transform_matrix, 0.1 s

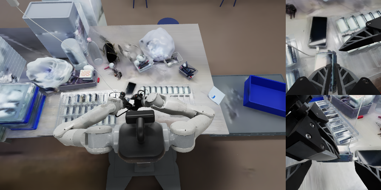R 321 81 151, 24 73 -64, 94 -35 -5, 78. L 331 108 155, 47 -26 -84, -36 -93 8, 5. Camera -164 -14 1232, 46 0 -89, -3 -100 -2
right matrix: 0.255 0.937 0.237 0.321 0.589 -0.345 0.731 0.081 0.767 -0.047 -0.640 0.151; gripper: 0.078
left matrix: 0.806 -0.357 0.472 0.331 -0.261 -0.931 -0.256 0.108 0.531 0.083 -0.843 0.155; gripper: 0.005

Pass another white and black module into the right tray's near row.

right matrix: 0.250 0.938 0.241 0.325 0.590 -0.345 0.730 0.085 0.768 -0.040 -0.640 0.150; gripper: 0.080
left matrix: 0.807 -0.356 0.471 0.331 -0.261 -0.931 -0.257 0.108 0.530 0.084 -0.844 0.155; gripper: 0.000
